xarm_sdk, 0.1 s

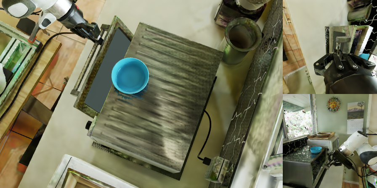R 394 294 200, 66 -1 -75, 74 9 66, 16. Camera 755 -52 1372, -12 21 -97, 88 48 0
arm.set_servo_cartesian([393.9, 293.9, 199.6, 138.5, 3.9, 93.4])
arm.set_gripper_position(155)

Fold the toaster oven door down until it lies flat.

arm.set_servo_cartesian([354.7, 284.9, 160.5, 135.7, 5.8, 91.7])
arm.set_gripper_position(278)
